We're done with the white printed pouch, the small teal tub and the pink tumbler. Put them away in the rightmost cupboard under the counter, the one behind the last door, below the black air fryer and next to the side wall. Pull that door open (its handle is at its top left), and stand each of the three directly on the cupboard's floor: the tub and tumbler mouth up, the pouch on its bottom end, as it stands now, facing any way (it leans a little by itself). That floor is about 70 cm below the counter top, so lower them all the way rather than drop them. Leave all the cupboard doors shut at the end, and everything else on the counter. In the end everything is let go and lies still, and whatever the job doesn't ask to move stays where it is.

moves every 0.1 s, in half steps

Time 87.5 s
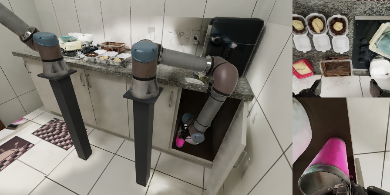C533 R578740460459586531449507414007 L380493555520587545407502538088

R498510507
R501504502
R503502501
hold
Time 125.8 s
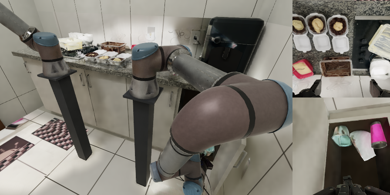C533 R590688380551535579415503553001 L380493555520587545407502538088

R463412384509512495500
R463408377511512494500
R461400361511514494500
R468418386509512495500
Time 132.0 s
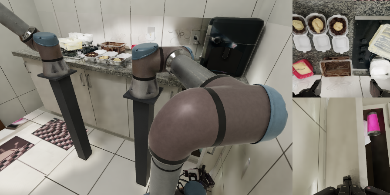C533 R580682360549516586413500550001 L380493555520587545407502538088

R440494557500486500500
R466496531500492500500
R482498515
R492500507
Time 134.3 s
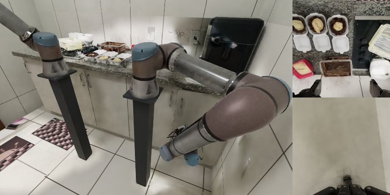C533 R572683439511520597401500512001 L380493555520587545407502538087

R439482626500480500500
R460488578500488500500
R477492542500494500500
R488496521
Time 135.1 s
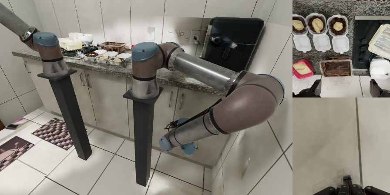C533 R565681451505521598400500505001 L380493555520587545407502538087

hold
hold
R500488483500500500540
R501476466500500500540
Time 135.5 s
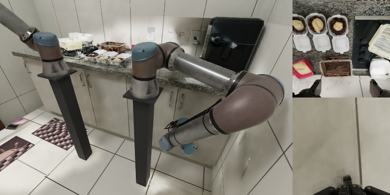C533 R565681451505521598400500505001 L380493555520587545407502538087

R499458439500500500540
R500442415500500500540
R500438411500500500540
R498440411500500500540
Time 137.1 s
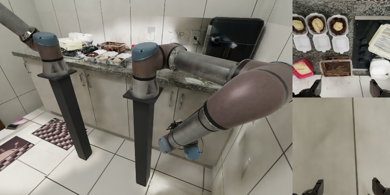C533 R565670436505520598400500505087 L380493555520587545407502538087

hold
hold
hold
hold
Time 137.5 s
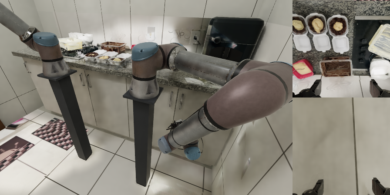C533 R565670436505520598400500505087 L380493555520587545407502538087

hold
hold
hold
hold
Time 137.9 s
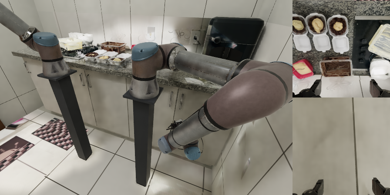C533 R565670436505520598400500505087 L380493555520587545407502538087

done
